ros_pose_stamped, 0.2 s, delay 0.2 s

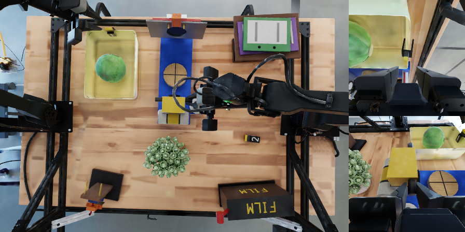R 53 -42 151, 1 77 -64, 100 -2 0, 13. L 311 266 120, 0 -62 -78, 100 1 -1, 27. Camera -14 -5 737, 3 2 -100, 2 -100 -2
right_pose: {position: {x: 0.0531, y: -0.0425, z: 0.1511}, orientation: {x: -0.645, y: -0.635, z: -0.302, w: 0.298}}
right_gripper: {position: 0.0130}
left_pose: {position: {x: 0.3111, y: 0.2656, z: 0.1196}, orientation: {x: 0.662, y: 0.673, z: -0.235, w: 0.230}}
left_gripper: {position: 0.0274}

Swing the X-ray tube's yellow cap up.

right_pose: {position: {x: 0.0373, y: -0.0422, z: 0.1653}, orientation: {x: -0.646, y: -0.635, z: -0.303, w: 0.298}}
right_gripper: {position: 0.0089}
left_pose: {position: {x: 0.3113, y: 0.2657, z: 0.1194}, orientation: {x: 0.662, y: 0.674, z: -0.234, w: 0.230}}
left_gripper: {position: 0.0276}
